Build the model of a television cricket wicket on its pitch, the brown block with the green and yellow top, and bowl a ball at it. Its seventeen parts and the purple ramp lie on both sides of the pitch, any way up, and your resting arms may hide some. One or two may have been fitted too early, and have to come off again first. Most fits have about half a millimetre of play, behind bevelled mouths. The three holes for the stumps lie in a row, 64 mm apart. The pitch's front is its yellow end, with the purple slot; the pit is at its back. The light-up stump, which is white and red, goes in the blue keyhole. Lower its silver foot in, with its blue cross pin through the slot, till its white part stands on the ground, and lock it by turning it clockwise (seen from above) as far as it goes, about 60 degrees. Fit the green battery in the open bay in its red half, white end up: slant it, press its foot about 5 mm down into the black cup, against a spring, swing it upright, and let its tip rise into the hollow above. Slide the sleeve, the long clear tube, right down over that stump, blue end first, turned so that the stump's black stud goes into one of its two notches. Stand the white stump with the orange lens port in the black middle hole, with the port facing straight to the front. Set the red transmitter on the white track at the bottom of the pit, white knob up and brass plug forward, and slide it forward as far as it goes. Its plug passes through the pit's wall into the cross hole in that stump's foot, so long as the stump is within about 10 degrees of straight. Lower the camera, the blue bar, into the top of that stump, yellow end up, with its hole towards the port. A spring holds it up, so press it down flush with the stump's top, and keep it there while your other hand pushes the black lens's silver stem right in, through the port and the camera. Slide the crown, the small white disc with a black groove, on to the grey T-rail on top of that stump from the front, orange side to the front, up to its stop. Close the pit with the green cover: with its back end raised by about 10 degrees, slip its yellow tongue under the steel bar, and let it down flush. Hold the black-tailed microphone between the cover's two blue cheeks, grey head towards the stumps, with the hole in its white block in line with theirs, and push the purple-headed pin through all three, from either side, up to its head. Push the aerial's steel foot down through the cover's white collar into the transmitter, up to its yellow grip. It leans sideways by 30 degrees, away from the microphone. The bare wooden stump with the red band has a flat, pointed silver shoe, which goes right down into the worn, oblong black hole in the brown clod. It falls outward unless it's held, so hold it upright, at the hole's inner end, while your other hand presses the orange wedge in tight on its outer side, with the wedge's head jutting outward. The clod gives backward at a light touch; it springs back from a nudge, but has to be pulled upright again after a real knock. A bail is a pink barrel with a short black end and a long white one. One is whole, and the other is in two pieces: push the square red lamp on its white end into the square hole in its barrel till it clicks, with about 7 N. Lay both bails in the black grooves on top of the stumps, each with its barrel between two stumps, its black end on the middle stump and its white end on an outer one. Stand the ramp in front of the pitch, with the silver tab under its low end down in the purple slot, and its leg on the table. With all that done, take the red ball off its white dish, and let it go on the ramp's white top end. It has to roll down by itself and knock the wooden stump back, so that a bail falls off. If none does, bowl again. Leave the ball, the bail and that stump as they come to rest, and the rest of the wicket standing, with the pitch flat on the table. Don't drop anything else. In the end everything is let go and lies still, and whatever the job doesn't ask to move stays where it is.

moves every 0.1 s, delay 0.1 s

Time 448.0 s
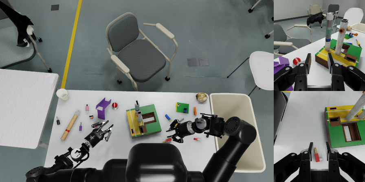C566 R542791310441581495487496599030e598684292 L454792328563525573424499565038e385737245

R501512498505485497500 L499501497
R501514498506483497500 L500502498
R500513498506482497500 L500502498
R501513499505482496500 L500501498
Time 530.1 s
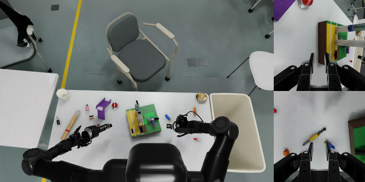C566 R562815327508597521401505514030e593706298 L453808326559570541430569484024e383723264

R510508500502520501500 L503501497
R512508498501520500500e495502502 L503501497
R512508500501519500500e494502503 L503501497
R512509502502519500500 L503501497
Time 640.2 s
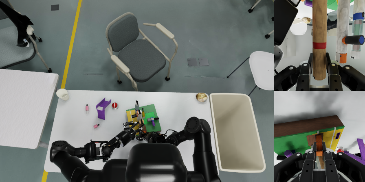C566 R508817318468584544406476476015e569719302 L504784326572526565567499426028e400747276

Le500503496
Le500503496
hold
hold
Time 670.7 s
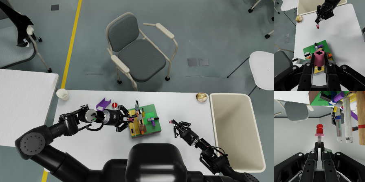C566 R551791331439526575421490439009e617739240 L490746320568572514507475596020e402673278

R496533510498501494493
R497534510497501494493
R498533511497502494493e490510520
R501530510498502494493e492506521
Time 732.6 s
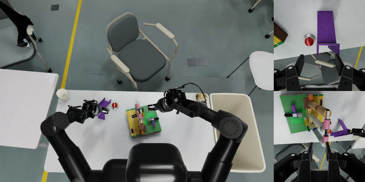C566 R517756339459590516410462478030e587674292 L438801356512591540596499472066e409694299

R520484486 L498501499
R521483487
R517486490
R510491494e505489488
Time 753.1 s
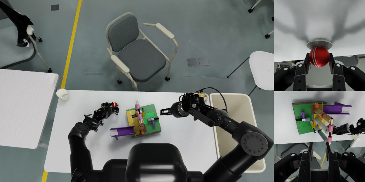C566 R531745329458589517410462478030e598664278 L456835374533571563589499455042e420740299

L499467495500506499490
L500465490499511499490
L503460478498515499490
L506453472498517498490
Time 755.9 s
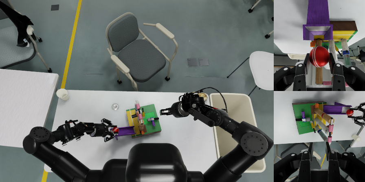C566 R531745329458589517410462478030e598664278 L466796317569571515522500402042e391702284

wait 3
L500504499
L500507499
L499509498
L500509498
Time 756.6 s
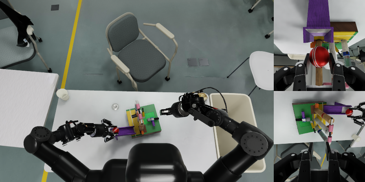C566 R531745329458589517410462478030e598664278 L466798317569570516522500402042e391703284

L500509498
L500509498
L500506499499500500516
L500502499499500500516
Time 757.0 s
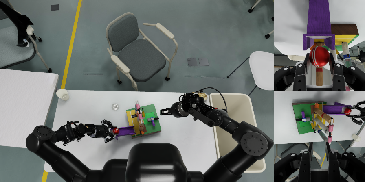C566 R531745329458589517410462478030e598664278 L465801317569570516522500402042e392705285

L500500499499500500514
hold
hold
hold
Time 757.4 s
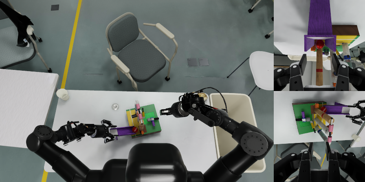C566 R531745329458589517410462478030e598664278 L466801317569570515522499402056e392705285

hold
L491491498
L482482496
L475477498502498501500
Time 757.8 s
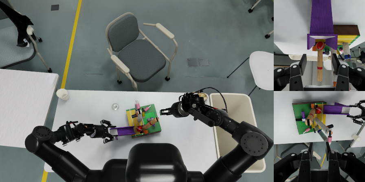C566 R531745329458589517410462478030e598664278 L464799316570570514521498402056e391704283

L473476500503496502500
L469484509505494503500
L469493516507493504500
L472498515506493504500
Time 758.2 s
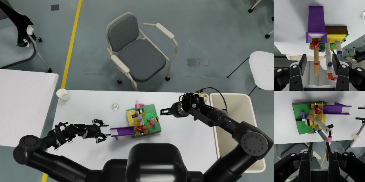C566 R531745329458589517410462478030e598664278 L453792317566572521526504404056e386698273

L478498512504495503500
L482500510503496502500
L486501509502497502500
L488502507502498502500
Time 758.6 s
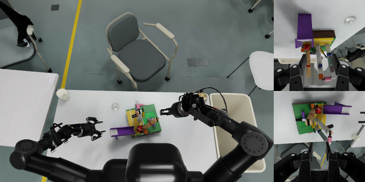C566 R531745329458589517410462478030e598664278 L444792322562573530533510406056e384698269

L490501505
L492501504501498501500
L493502503
L493502503
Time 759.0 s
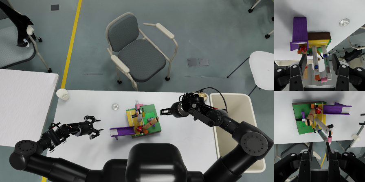C566 R531745329458589517410462478030e598664278 L441792324560573532534513407056e384698269

L494502502501499500500
L495502502
L496502501
L497501499
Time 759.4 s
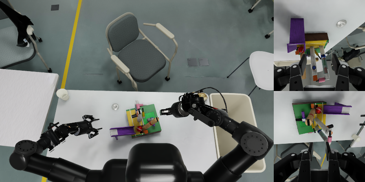C566 R531745329458589517410462478030e598664278 L439792326560573534535514407056e384698269

L500501498
hold
hold
hold
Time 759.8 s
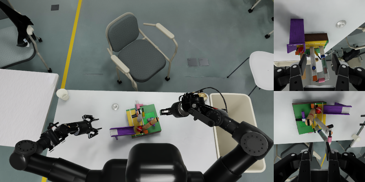C566 R531745329458589517410462478030e598664278 L439792326560573533535514407056e384698269

hold
hold
hold
hold
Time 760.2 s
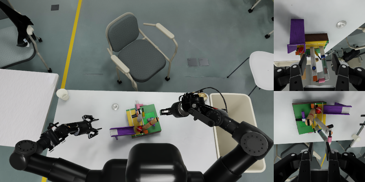C566 R531745329458589517410462478030e598664278 L439793326560573533535514407056e384698269

hold
hold
hold
hold
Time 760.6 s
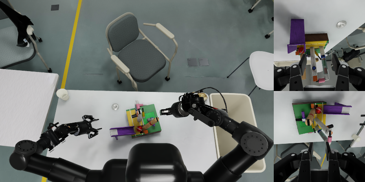C566 R531745329458589517410462478030e598664278 L439793326560573533535514407056e384698269

hold
hold
hold
hold
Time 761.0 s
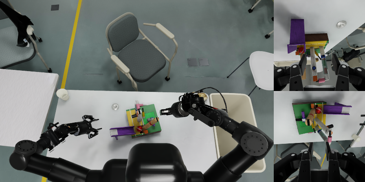C566 R531745329458589517410462478030e598664278 L439793326560573533535514407056e384698269

done
